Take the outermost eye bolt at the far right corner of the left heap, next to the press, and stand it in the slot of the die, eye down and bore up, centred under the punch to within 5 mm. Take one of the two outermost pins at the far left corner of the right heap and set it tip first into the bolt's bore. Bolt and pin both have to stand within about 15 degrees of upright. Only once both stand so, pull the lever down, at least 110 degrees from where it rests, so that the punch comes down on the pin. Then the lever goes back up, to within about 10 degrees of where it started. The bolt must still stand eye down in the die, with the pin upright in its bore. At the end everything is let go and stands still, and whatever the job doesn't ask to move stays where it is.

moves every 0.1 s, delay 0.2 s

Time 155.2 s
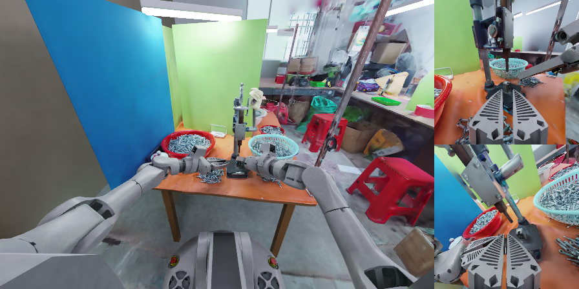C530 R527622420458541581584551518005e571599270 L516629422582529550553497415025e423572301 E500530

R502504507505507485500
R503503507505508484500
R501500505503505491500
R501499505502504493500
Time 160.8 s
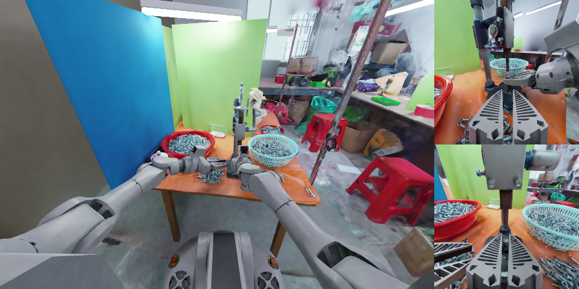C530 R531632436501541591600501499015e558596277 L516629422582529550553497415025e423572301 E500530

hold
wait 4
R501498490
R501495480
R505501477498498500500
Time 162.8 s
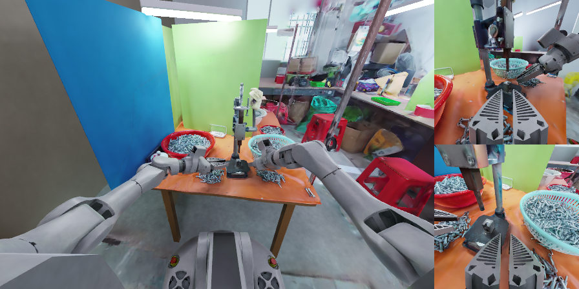C530 R549638429476567570594499533022e585587290 L516629422582529550553497415025e423572301 E500530

R514501504497497498500
R511505501496496498500
R513504502497496498500
R511501504498497499500
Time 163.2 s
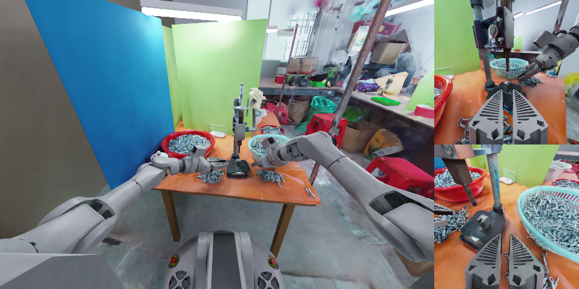C530 R554640429473572564592500540022e590580296 L516629422582529550553497415025e423572301 E500530

R510501504498497499500
R509501503498497499500
R509501503498497499500
R508501503499498499500
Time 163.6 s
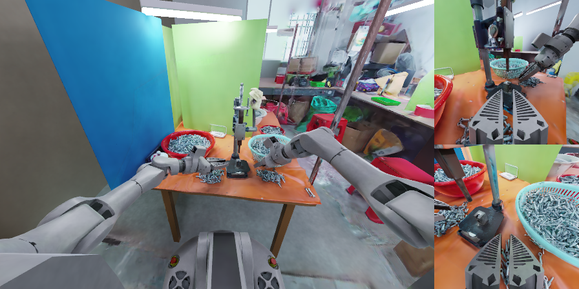C530 R557641429470575559590501544022e592576299 L516629422582529550553497415025e423572301 E500530

R506500504
R503501502
hold
hold
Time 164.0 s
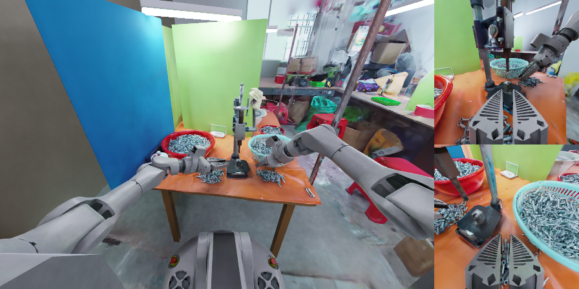C530 R559641430470576557589501546022e593574301 L516629422582529550553497415025e423572301 E500530

hold
R500506502
R499510504
R497511505500500499495
R496509505500500500495
R497507504500500500494
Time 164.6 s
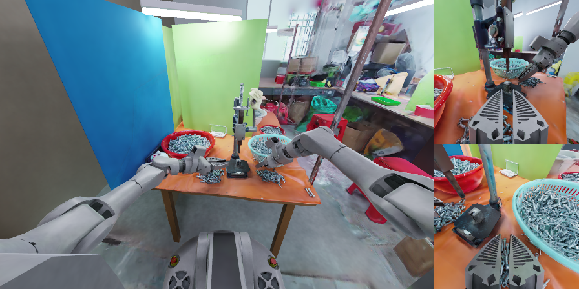C530 R559644431470576557589500546021e592574302 L516629422582529550553497415025e423572301 E500530

R499506502
R499506501
R499505500
R499506499
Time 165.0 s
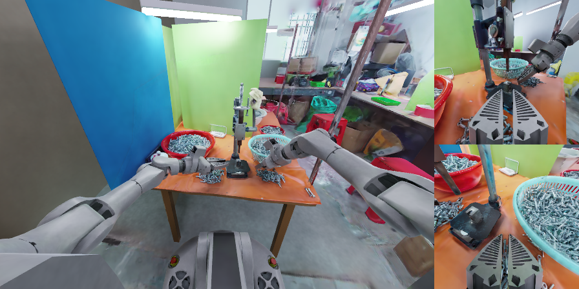C530 R559647432470576557589500545014e590574302 L516629422582529550553497415025e423572301 E500530

R499508499
R499508499
R499506498
R499504498
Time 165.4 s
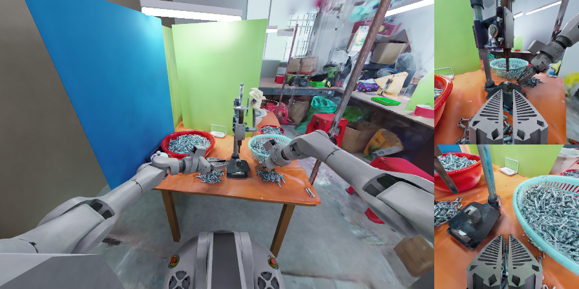C530 R558648432470576558589500545014e590574302 L516629422582529550553497415025e423572301 E500530

R499503499
R500503499
R500503499
R500502499
R500502499
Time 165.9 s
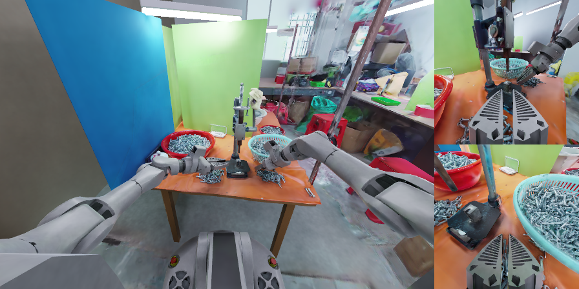C530 R558649432470576557589500546014e590575302 L516629422582529550553497415025e423572301 E500530

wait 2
R499501498
R499501497
R499501497
R501501498
R502501499499501500495
R502501499499501500495
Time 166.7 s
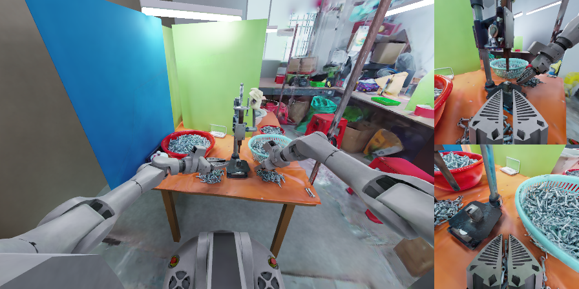C530 R557649432470576558589500546014e590575302 L516629422582529550553497415025e423572301 E500530

R502501499499501500495
R502501499
R503501499
R503501499
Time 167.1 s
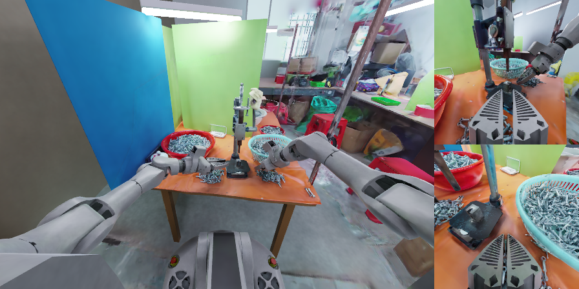C530 R557649432470576558589500546006e590575302 L516629422582529550553497415025e423572301 E500530

R502500500
R501500500500500500507
R501501500
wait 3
R500489498
R498478497500499500500
R488479488500494500500
R479485479501490501500
R480492479501491501500
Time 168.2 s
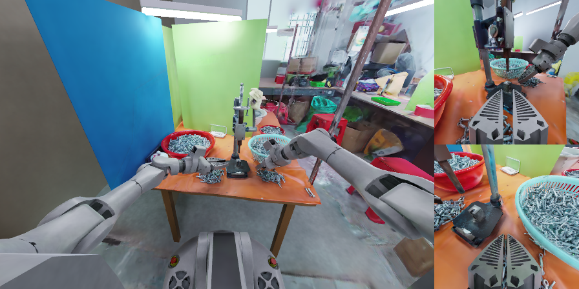C530 R557645430470577556588500547006e592575301 L516629422582529550553497415025e423572301 E500530

R480499476500491500500
R475500472500489500500
R473500470500488500500
R482499480500491500500
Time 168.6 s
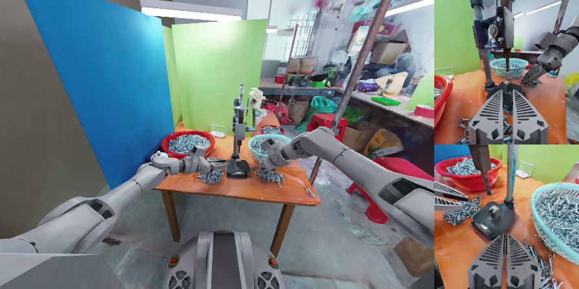C530 R550642421463577553582500558006e597575298 L516629422582529550553497415025e423572301 E500530

R481500481500491501500
R478500479501490501500
R478501479501490500500
R487508487501494500500
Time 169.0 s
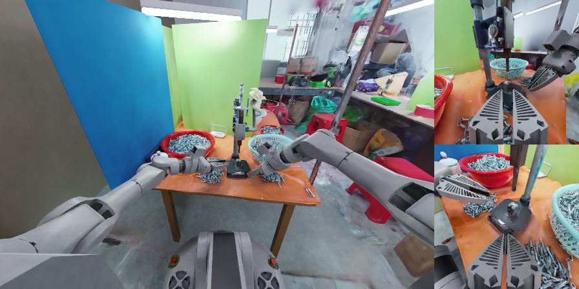C530 R542643411456577546574501568006e600576294 L516629422582529550553497415025e423572301 E500530

R493512495501497501500
R495513498
R496509499
R496505500
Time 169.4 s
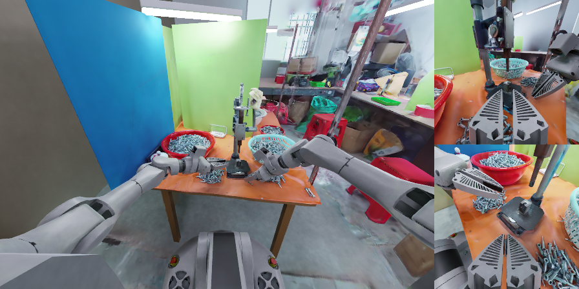C530 R538647406453577544569501572006e602577292 L516629422582529550553497415025e423572301 E500530

R497502501501499500514
R496499501501499500512
R496499501501499500507
R497498501
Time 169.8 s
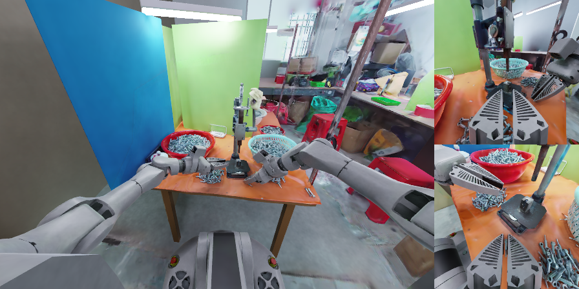C530 R538649406453577544569501573013e601578291 L516629422582529550553497415025e423572301 E500530

R497498501
R498498501
R499494501497500497500
R499488500494500494500
R500487501492500491500
